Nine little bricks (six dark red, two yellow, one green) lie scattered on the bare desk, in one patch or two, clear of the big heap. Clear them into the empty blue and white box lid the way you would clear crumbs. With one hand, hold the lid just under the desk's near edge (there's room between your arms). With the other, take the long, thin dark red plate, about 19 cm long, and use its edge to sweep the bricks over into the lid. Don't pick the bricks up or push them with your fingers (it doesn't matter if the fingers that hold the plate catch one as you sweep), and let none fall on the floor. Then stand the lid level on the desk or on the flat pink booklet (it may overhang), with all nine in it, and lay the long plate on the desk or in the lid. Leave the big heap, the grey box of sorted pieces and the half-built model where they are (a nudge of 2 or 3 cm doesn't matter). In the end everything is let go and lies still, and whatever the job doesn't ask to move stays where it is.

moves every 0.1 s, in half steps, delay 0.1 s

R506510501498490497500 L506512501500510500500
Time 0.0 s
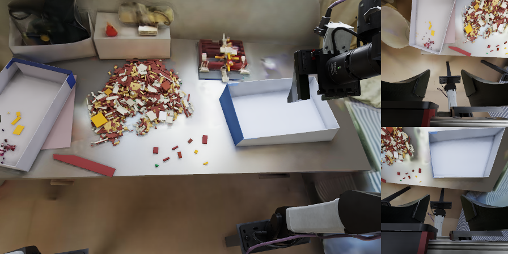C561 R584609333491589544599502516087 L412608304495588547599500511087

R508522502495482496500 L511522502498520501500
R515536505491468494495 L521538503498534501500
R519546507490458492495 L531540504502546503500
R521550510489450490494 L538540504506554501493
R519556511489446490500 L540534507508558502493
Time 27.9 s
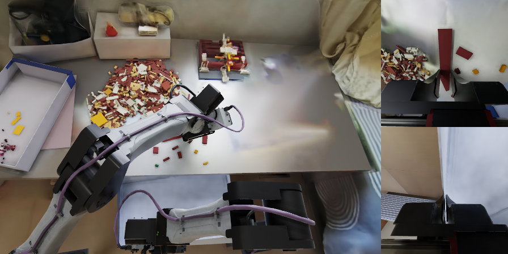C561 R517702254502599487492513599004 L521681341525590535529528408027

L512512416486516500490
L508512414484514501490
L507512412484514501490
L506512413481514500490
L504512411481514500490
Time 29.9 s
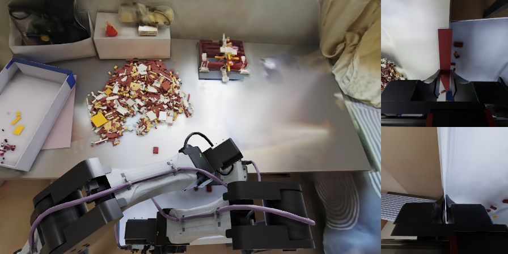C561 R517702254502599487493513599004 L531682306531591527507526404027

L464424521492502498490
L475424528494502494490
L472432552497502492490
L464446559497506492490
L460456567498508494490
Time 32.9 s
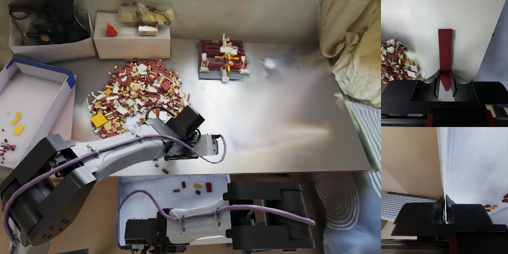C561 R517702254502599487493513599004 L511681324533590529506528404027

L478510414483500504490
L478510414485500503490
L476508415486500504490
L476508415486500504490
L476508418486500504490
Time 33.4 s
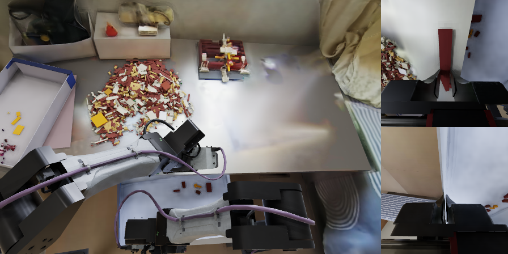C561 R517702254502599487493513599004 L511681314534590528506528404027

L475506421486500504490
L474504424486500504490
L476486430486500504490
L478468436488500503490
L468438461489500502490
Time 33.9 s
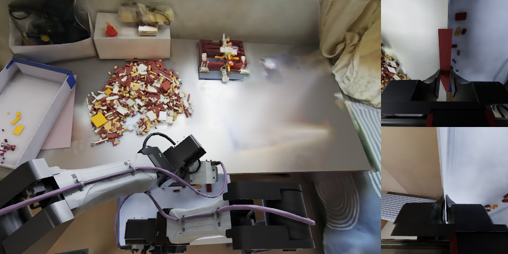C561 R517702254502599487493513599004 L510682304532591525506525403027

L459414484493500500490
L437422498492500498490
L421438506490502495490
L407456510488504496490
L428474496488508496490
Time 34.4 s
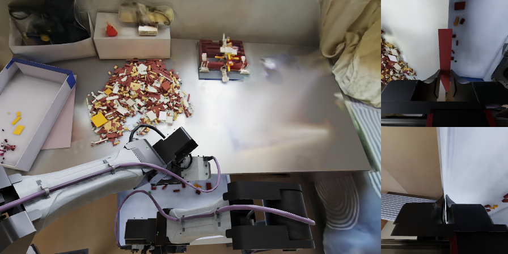C561 R517702254502599487493513599004 L501673304530592523509522403027

L428484485486510497490
L424488482486512497490
L410484487485512495490
L429482489490510495490
L430482488490512495490
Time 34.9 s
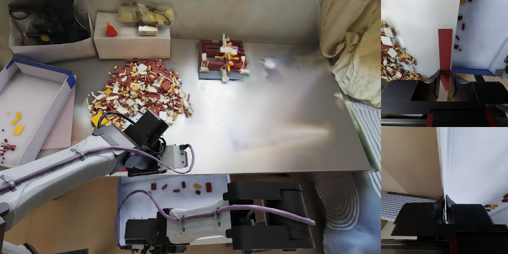C561 R517702254502599487493513599004 L486672308529594519510516402027

L430486484488512493490
L416486485486512493490
L430484484488510493490
L435484480488512493490
L434486479487514492490
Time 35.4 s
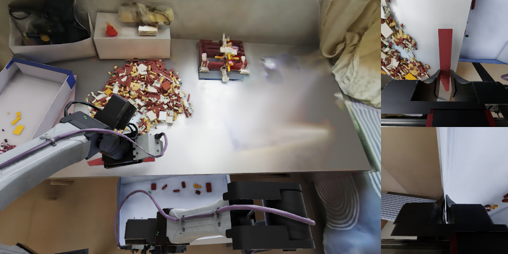C561 R517702254502599487493513599004 L471672312529594515511512401027

L422486479486514493490
L435484480488510493490
L447484477488514493490
L457482478489514490490
L459480481491512489490
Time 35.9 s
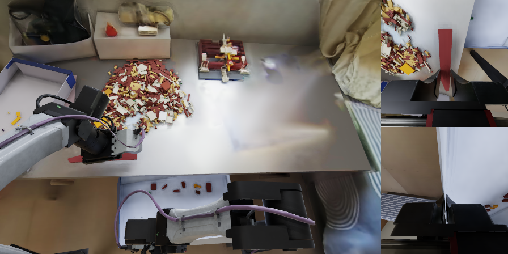C561 R517702254502599487493513599004 L457672313529595510510507401027

L461480487491510489490
L478480488493510490490
L486482485493510490490
L489488483491508489490
L487488484491508489490
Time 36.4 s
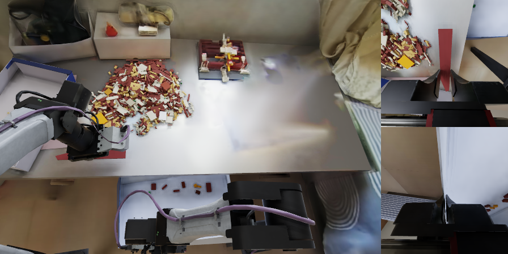C561 R517702254502599487493513599004 L450671313529595508508506401027

L489488486491506489490
L489488483492506491490
L491488482492506491490
L494488483492506491490
L498488482492506491490
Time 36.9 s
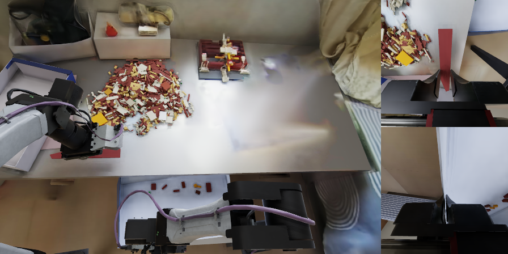C561 R517702254502599487493513599004 L446671314530595507507505400027

L504488483492504491490
L507488481492504491490
L507488481493504490490
L507488481493504490490
L507488481493504490490
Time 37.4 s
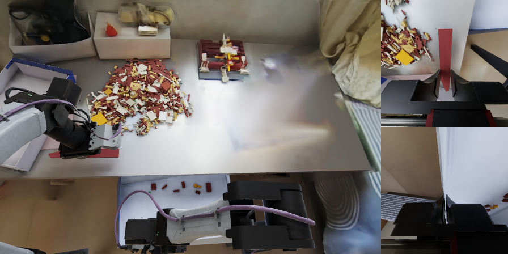C561 R517702254502599487493513599004 L445671314529595506507504400027

L507488481493502490490
L507488481493502490490
L507488481493502490490
L507488481493502490490
L507488481493502490490
L505490482495502492490
L507490488496504493490
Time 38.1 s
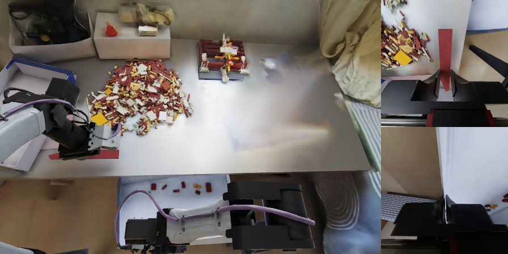C561 R517702254502599487493513599004 L445671313531595504507502400027

L504490495
L503490498
L502494499
L501496497
L501496497
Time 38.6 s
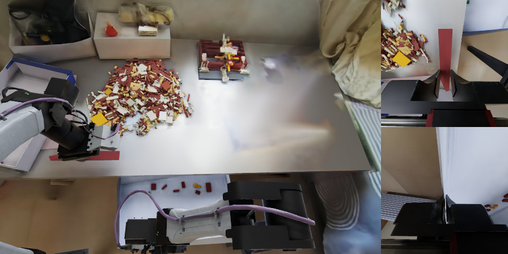C561 R517702254502599487493513599004 L446671312534594502505500400027

L501496497
L501496497
L499496498
L501496497
L499496498
L500496500
L500496500
L500496500
L500518500
L500542500
L500560500
L501574497
L500570500
L500558507
R492500477 L501540509
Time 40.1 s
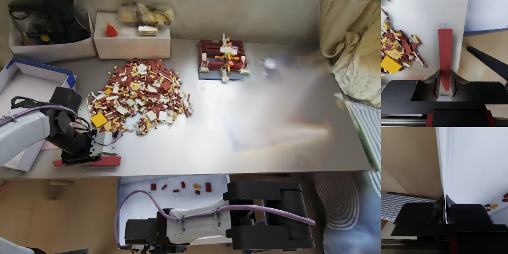C561 R517702254502599487493513599004 L446679311534594500505498400027

R485500455 L500528507
R474500431500498500498 L501520502503500501522
R465500413498496501498 L501520497501500502522
R462500408 L498520494500500500519
R470502410500500496498 L500520493
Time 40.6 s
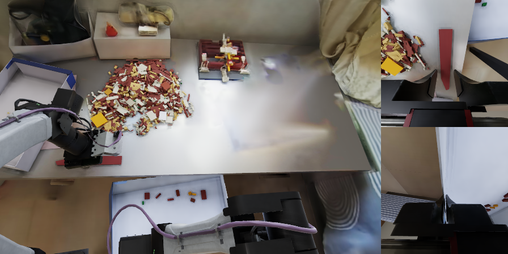C561 R513701245500599486488513598004 L446681313534594503505501400047

R486468435500502493498 L499494491
R496434457502504492498 L498466494
R504406481502506492498 L493438493500484500500
R503380491501504494498 L488412496503472498500
R501374490 L484416494503460498500
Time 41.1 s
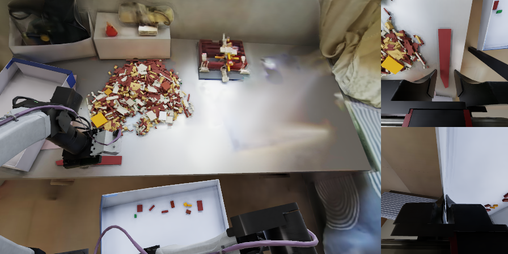C561 R510692236502599487488513598004 L446677312534594503507500400048

R503384491 L483432489501456497500
R510408493 L487458484498460497500
R516416502501502494498 L487468484496458498505
R514412510501500494498 L486466490501456497505
R509412513 L486468493501458497500
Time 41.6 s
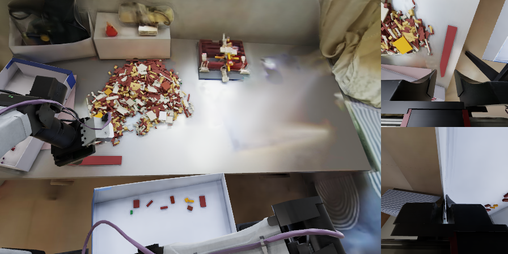C561 R509673236502599487489514598004 L443667312534593512529501404051

R503428538 L484468494502458499500
R506448565 L484472494502458499500
R508464583 L482472495503458501500
R508476586499492498498 L481472496503458501500
R504482583498488501498 L479474497504458502500
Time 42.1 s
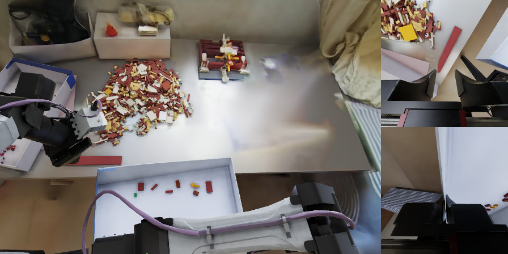C561 R510663246503599487492513599004 L441662311533592519549500413052

R502488584499486503498 L476476496504458502500
R502490558499488503498 L479482497502466503500
R505492559499488503498 L479480497503466505505
R506492565499488503498 L479480497503464505505
R510494577499488503498 L476476496503460505500
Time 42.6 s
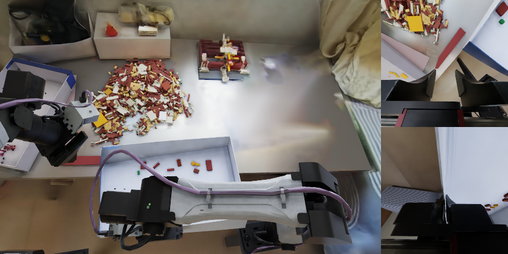C561 R511663261503599486490514599004 L439658310531592525565499424056

R508494564499490503498 L477480498505466504500
R518494560501490502498 L476480499505466504500
R523494561501488502498 L477478501503464505500
R532496575501488502498 L474474500505460504500
R529496560500492500498 L478478502506466506500
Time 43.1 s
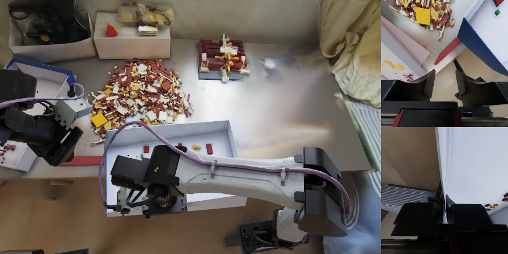C561 R514662275502599486489514598004 L437655309527591530577498436057

R537498557502490499498 L477476505507468507500
R543500555502488499498 L480476506507470507500
R553498563502488499498 L478474507506468506500
R542496554503492501498 L479474509509474506500
R545496552503490501498 L482478509509480506500
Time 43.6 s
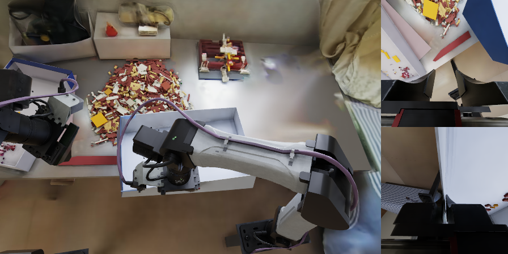C561 R521663288502599485489516598004 L435653308523592532586497448057

R553498549503490501498 L484482508509486506500
R565500556503490501498 L485484510509488506500
R551498546504492500498 L485486510509490506500
R552498543504490500498 L486486511510492508500
R556500542504488500498 L488486510510492508500
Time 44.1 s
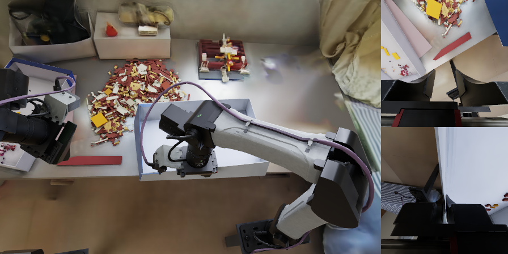C561 R532663298501599485489516598004 L435653307522592533587496452057

R569502548502490499498 L488486510510492508500
R555500541503492498498 L488486510510492508500
R556498538503490498498 L488486510510492508500
R562500536503488498498 L488486510509492506500
R577500541502490499498 L491488508508494505500
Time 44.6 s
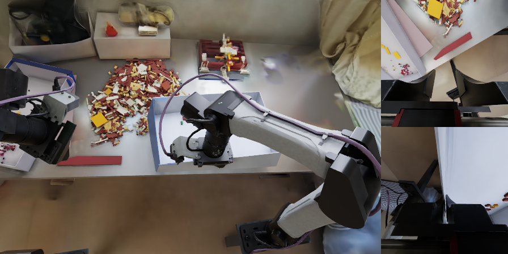C561 R543663305501599485488515598004 L434652307520592534588498453057

R562498534503492498498 L494492509505496504500
R561498532503490498498 L494496509505498504500
R563500531503488498498 L495496508
R576500536502490499498 L495496508
R563498531502492499498 L495496508
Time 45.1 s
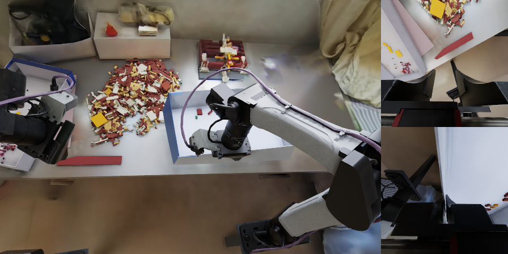C561 R556663311500599485489515598004 L433651307519592535589499454057

R560498530502488496498 L498496508
R565500530501488497498 L497496509
R577500534501488497498 L498496508
R563500528501492497498 L498496508
R563500528501488497498 L498496508
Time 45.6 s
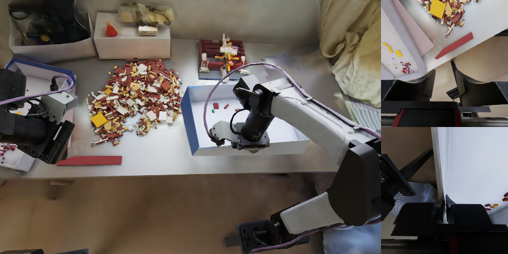C561 R570663318499599485490514598004 L433651307519592535589499454057

R565502530501488497498 L497496509
R577502538501488497498 L497496509
R559502533500490496498 L498496508
R557502537500488496498 L498496508
R560502545501488497498 L498496508
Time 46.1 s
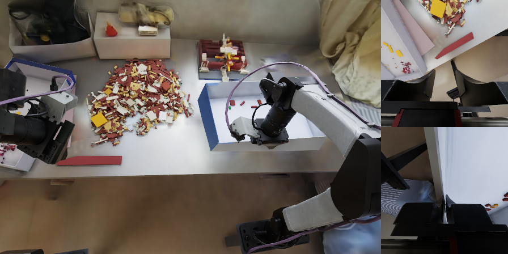C561 R583664322500599486490514599004 L433651307518592535589500454057

R574502552501490497498 L498496508
R562500543501492497498 L498496508
R560504545501490497498 L498496508
R564506547499488498498 L498496508
R573508553499490498498 L498498508
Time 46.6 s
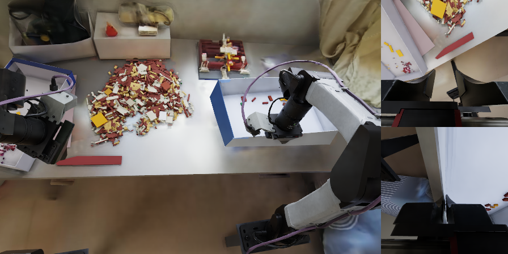C561 R595664328500599486489514598004 L433651307518592536589500454057

R558506541499492498498 L500498507
R540522532499490498498 L500500504
R527536528499490498498
R524544530501492497498
R521548529503494498498
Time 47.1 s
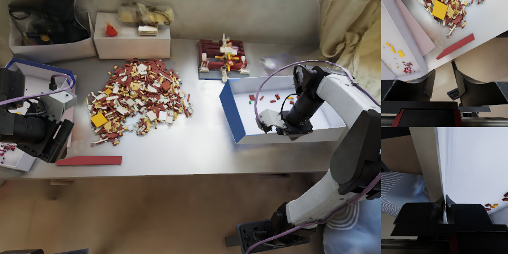C561 R604666332500599484488516598004 L433651308518591537589501455057

R516546528505496497498
R508546523503496498498
R507544522503496498498
R507536522503496498498
R506534520503496498498
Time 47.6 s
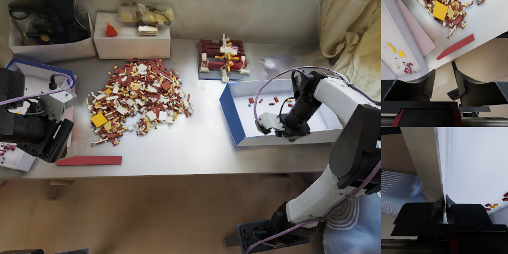C561 R606671333500599484487516598004 L433651308518591538589501455057

R506534520
R506538517
R505540516
R504536514
R502530511
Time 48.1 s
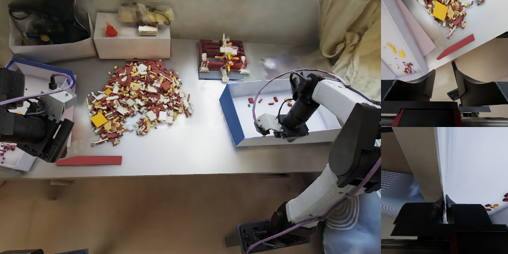C561 R606674334501599486487514598004 L433651308518591538589501455057

R502526511
R501524509
R501524509
R501524509
R501524509
R501524509
R502520506
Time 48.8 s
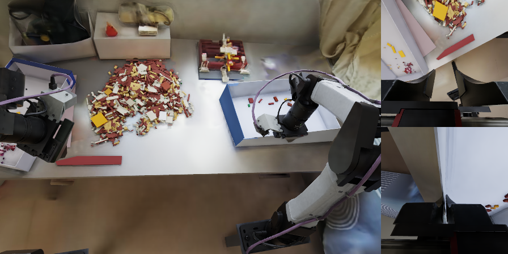C561 R607675334501599486487514598004 L433651308518591538589501455057

R499514503
R498508501
R500506500
R500506500
R500506500
R500506500
R500506500
R500506500
R500506500
R500506500
R500506500
R500506500
R500504500500498500540
R500504500500500500540
R499502498500500500534
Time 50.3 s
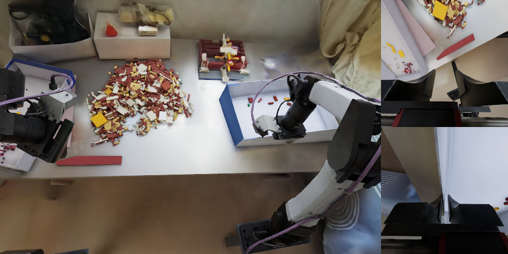C561 R607678335501599485485515598028 L433651308518591537589501455057

R500492500502502499507
R500488500
R500488500
R500488500
R499488498
R499468503
R499446506
R498418508
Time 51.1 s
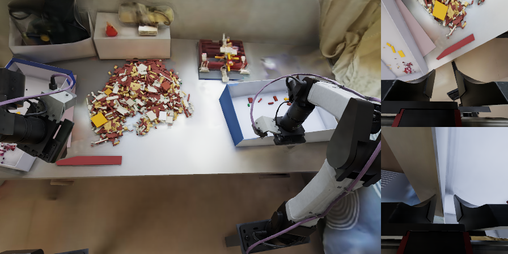C561 R607679335501599485484515598048 L433651308518591537589501455057

R497392509
R494380502499502503500
R493374493498504504500
R488372482499504517500
R486372475501506528500
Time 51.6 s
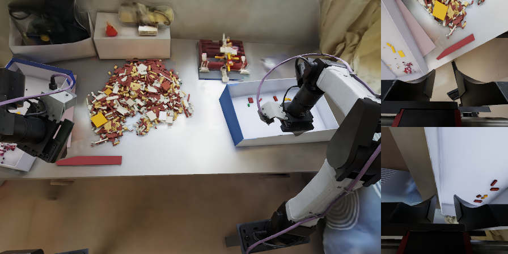C561 R608665342501599488484512598048 L433651308518591537589501455057

R478390455501506538500
R469408437501504542500
R461434432500502536500
R461448444499500527500
R462462453499500520500
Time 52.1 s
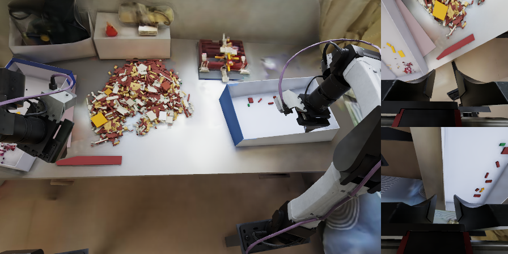C561 R608653338484598490486508599048 L433651308518591537589501455057

R466472455498502518500
R472472454496504517500
R477466460500504514500
R478464466501504509500
R479464471500502507500
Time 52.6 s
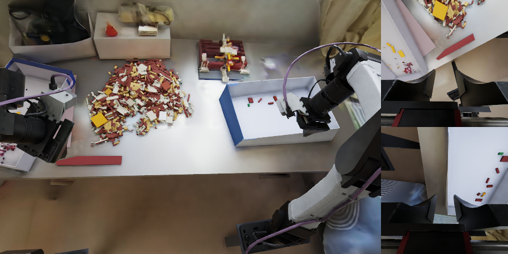C561 R606653335476596488485508598048 L433651308518591537589501455057

R480464473500502507500
R481464474500502507500
R481464474502504506500
R481466474500504504500
R481466474500504504500
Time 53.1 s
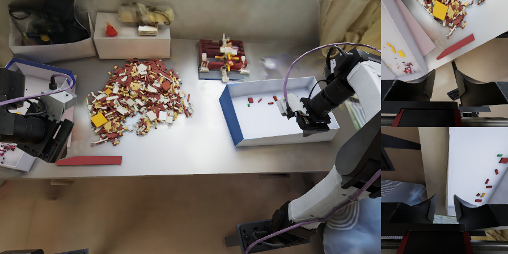C561 R606653334475596488484508598048 L433651308518591537589501455057

R482464476500504504500
R482464476500504504500
R482464476500504504500
R482464476500504504500
R482464476500504504500
R482464476500504504500
R483468478
R487478484
R493490490
R495498496
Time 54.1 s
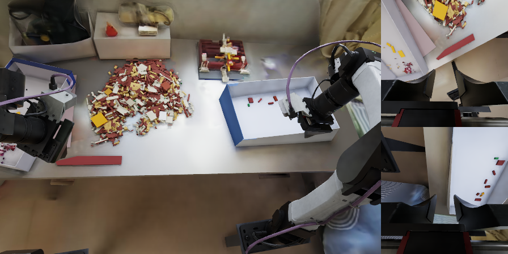C561 R604649331474596489484506598048 L433651308518591537589501455057

R497498499
hold
hold
hold
hold
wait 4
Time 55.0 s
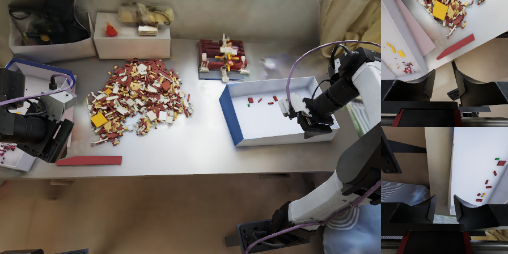C561 R603649331473596489485507599048 L433651308518591537589501455057

hold
hold
hold
hold
hold
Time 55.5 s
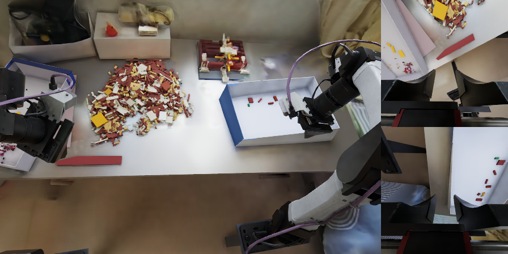C561 R604649331473596489485507599048 L433651308518591537589501455057

done
